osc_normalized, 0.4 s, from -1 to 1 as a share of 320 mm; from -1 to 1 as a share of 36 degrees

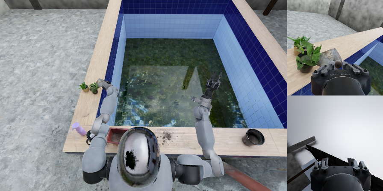R 592 -501 579, 67 -35 65, -73 -16 67, 58. L 845 407 154, 74 49 -46, 66 -68 33, 22. Camera -112 -18 1330, 56 1 -83, 2 -100 -1

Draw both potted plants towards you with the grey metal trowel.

[0.000, 0.000, 0.000, 0.000, 0.000, 0.000, -0.15, -0.140, 0.016, 0.015, -0.060, -0.001, 0.044, 1.00]
